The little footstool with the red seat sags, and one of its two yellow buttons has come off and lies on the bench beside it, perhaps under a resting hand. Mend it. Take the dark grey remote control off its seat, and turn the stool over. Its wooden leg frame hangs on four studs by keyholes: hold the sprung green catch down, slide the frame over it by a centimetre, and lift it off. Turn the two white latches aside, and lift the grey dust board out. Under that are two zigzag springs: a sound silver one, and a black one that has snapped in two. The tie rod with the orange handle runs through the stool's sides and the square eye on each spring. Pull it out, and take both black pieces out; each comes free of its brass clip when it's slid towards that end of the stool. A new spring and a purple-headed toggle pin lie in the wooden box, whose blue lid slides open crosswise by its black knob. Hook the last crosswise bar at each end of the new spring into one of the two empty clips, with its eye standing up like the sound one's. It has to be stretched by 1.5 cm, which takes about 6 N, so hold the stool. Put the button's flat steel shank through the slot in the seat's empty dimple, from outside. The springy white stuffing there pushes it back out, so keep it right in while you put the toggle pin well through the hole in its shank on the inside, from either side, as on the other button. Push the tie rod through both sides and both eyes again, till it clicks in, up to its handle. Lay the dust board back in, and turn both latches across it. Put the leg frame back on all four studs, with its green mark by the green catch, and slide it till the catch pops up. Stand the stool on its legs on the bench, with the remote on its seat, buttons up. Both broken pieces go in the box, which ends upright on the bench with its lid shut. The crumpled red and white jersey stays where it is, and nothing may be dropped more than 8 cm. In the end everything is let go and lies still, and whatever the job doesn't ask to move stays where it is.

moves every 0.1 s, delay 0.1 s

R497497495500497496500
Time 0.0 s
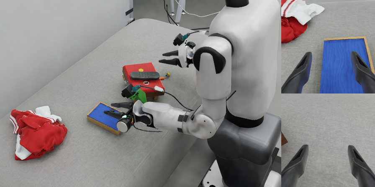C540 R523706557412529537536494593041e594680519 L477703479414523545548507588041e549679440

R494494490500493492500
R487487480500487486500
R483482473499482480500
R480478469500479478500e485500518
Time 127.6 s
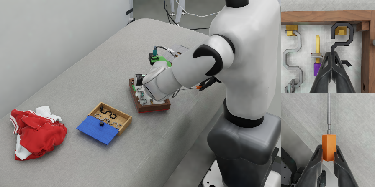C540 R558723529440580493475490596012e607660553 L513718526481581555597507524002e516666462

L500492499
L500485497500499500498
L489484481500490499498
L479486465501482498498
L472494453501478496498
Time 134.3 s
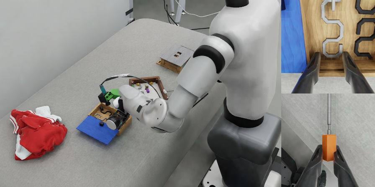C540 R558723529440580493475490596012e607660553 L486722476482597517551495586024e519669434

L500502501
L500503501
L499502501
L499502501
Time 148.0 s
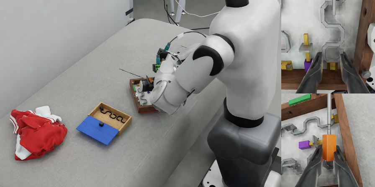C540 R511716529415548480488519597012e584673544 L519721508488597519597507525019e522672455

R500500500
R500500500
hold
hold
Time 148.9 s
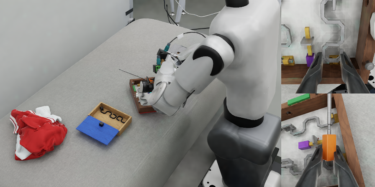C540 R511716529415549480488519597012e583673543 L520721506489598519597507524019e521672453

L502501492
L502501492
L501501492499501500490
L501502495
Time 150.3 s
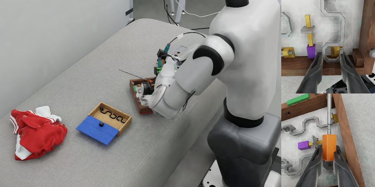C540 R511716529415549479487519597012e583673543 L521721503488598519597507524019e521673450

L501502498
L501502498
L501501498
L501501498
L501501498
L501501498
L501501498
L502502499
L503502499
L503503499
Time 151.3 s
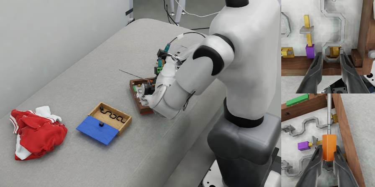C540 R511716529415549479487519597012e583673543 L521721503488598519596507525019e522673450

L503504499501499500490
L502505498502499500490
L502505498502500500490
L501504498502500500490
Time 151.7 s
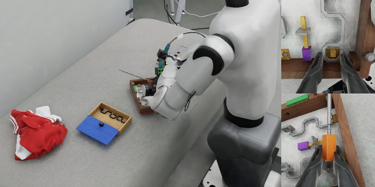C540 R511716529415549479487519597012e583673543 L522722504488597521596506527019e522673450

L501504498
L501503498
L501502498
L501501498
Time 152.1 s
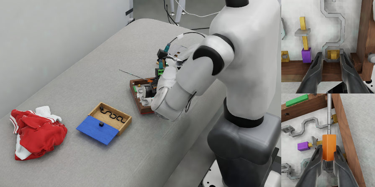C540 R511716529415549479487519597012e583673543 L522723504488596523596506527019e523674449

L501501498
L501501498
L501501498
L501502498
L501502498
L500501500500499500490
L499500502
L499500503
L498499503500498500490
L498499502
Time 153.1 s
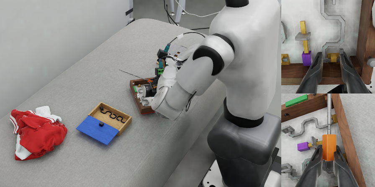C540 R511716529415549479487519597012e583673543 L522723505487596523596506527019e523674450

hold
hold
hold
L499500500500500500514
L500500500500500500506
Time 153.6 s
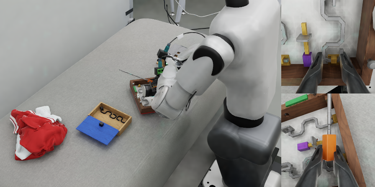C540 R511716529415549479487519597012e583673543 L521723505487597523596506528020e523674451

hold
hold
hold
hold
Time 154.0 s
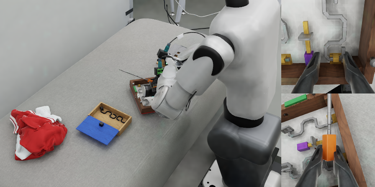C540 R511716529415549480488519597012e584673543 L521723505487597523596506528025e523673450

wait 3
L500494499
L501487499
R502494499 L501482499504500501494
R504487498 L501479498508500503494
R515490493505497495490 L503487496519501506500
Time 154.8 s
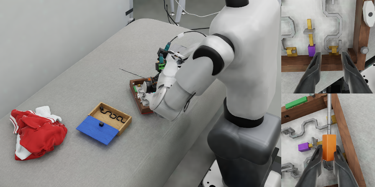C540 R512715529415549480488518598012e585672544 L522716505486595528596506528021e522673447

R525495489510494490490 L505495496529502508500
R537503484516490484490 L506499493529501508500
R546508481522487479490 L506499493528501508500e524504468
R536506485516490483490 L505500495520501506500e521503479
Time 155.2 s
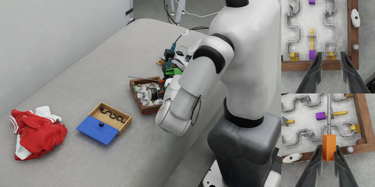C540 R524714524429568485480501598012e590669549 L523712505476573565596506529019e526674435

R522502490509494490490 L504502495512501503500
R510501495505497496490 L501501498505501502500
R502500497 L500502498
hold
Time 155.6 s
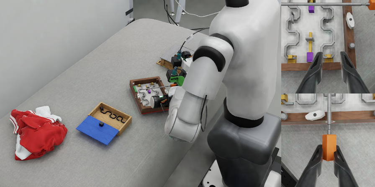C540 R532715521439579490472491596012e592668551 L524713503474560575596506528019e531675430

R500500498
R500500498
R500500498
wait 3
R506500502
R513501504
R528503510501499499490
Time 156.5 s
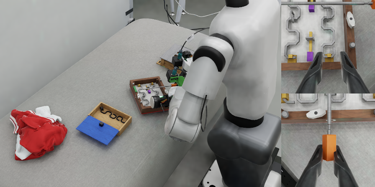C540 R534715522439578489472491596012e594666552 L524713503474560575596506528019e531675430

R539503515501498500490
R547504518
R551505518501498498490
R539509514501498498490
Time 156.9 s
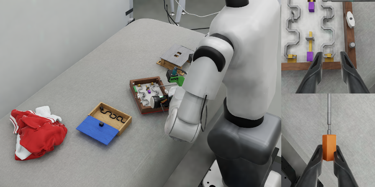C540 R550716528438578488469490595012e604660555 L524713503474560575596506528019e531675430

R526513510
R512517506
R502520503
R496512500
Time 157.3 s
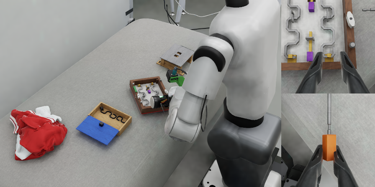C540 R559722532440579488468490594012e608657556 L524713503474560575596506528019e531675430

R494503498
R496501499
hold
hold
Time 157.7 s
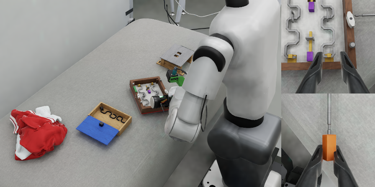C540 R557724531440579488468490594012e606659554 L524713503474560575596506528019e531675430

hold
L497499503495499498500
L495498507490498496500
L489494516482498494500
L484494521473497492500
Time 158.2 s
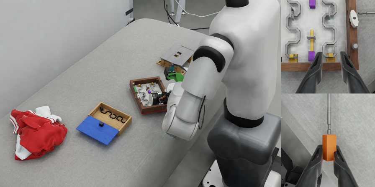C540 R557724531440579488468490594012e606659554 L523713505476572565595506529019e529675434

L485492520480498495500
L490493515488499497500
L496497507494499498500
L499497504
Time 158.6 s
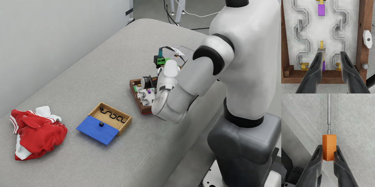C540 R557724531440579488468490594012e606659554 L518712510480589542595507530019e523674447

hold
hold
L495500498
R499500500501500499490 L489501495
R498500500 L477502487
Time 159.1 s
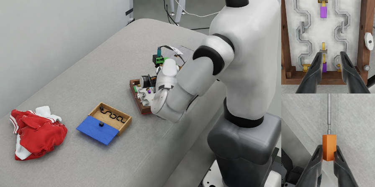C540 R557724531440579488468490594012e606659554 L517712510481589542595506531019e522673447

R498499499 L467503481
L469505483
L476506487
L487509495
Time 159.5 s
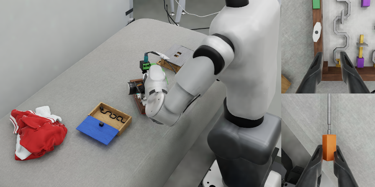C540 R557724531440579489468490594012e606659554 L505713503481589542595506530019e519671442

L494512501
L498512503
L499511503
L500506502
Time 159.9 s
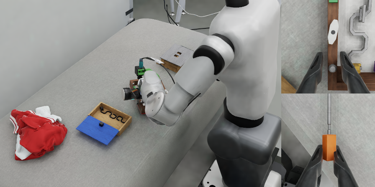C540 R557724531440579489468489594012e606659554 L502718503480589542595507531019e519671442

hold
hold
hold
L500499501501501500480
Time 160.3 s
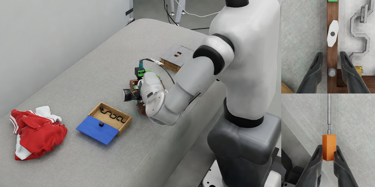C540 R557724531440579489468489594012e606659554 L502719503480589542595507531019e519672443

L500500501501501500480
L500500500501500500491
L500500500500500500491
L500500500500500500491
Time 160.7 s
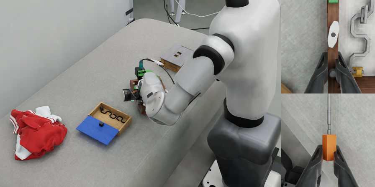C540 R557724531440579489468489594012e606659554 L502719503480588543595506530009e519672443

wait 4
R499499499
R499498499
R498499499
R498500500
R498500500
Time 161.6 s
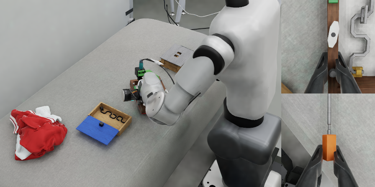C540 R556724531440579489468489594012e606659554 L502719503480588543595506530009e519672443

R498500500
R498500500
R497500500
R497500499
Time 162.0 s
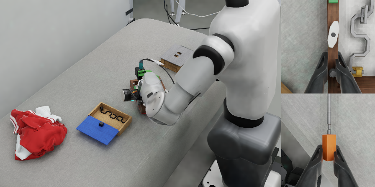C540 R555724531440579489468489594012e606660554 L502719503480588543595506530009e519672443

R497500499
R498500500
R498500500
hold
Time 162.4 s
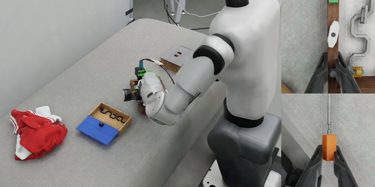C540 R554724530440579489468489594012e605660554 L502719503480588543595506530009e519672443

hold
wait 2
R496500499
R492500498
R494499499
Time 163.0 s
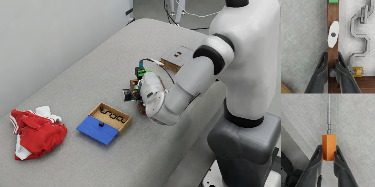C540 R553724530440580489468489594012e604661554 L502719503480588543595506530009e519672443

R494499499
R492500497
R491499497
R491499497
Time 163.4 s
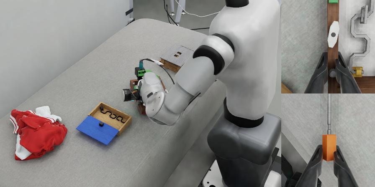C540 R551723529440580489468489594012e603662553 L502719503480588543595506530009e519672443

R494500498
R495500499
R493500498
R494500498
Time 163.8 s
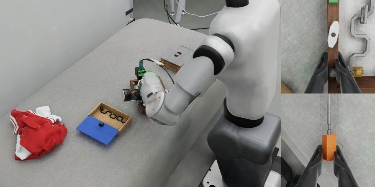C540 R547723528440580489468489594012e601663553 L502719503480588543595506530009e519672443

R494499498
R493499498
R491499497
R491500497
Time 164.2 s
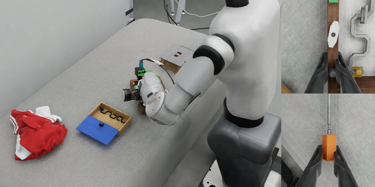C540 R545723527440580489468489594012e599665552 L502719503480588543595506530009e519672443

R494500499
R494500499
R492500498
R491499497
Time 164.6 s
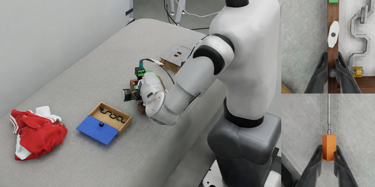C540 R542723526440579489468489594012e597666552 L502719503480588543595506530009e519672443

R491499497
R495500498
R495500498
R493500498
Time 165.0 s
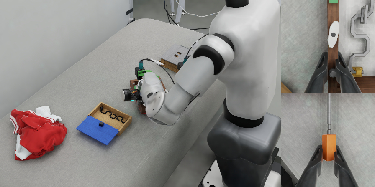C540 R538723525440579489468489594012e595667551 L502719503480588543595506530009e519672443

R495500499
R495500498
R492500497
R491500497
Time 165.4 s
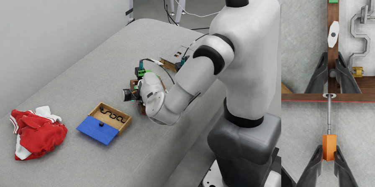C540 R536723524440579489468489594012e593668550 L502719503480588543595506530009e519672443

R492500497
R495500498
R496500499
R494500498
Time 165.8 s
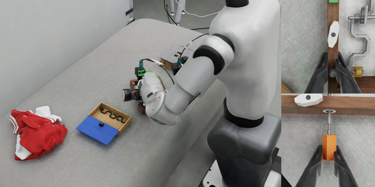C540 R533722523440579489468489594012e591669549 L502719503480588543595506530009e519672443

R494500498
R495500498
R496500498
R496500499
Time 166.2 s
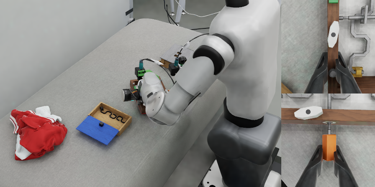C540 R531722522440579489468489594012e589670548 L502719503480588543595506530009e519672443

R494500498
R500500500
R500500500
hold
